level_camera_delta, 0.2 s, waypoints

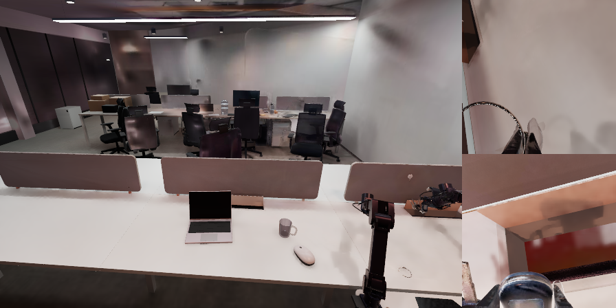R 1316 870 1215, 2 74 67, 95 20 -24, 36. L 928 877 1070, 78 60 17, -41 70 -58, 4. Camera 976, 0 38 92, 100 0 0

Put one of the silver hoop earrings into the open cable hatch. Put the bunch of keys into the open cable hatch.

R554499541519488480489 L538496491516522497496
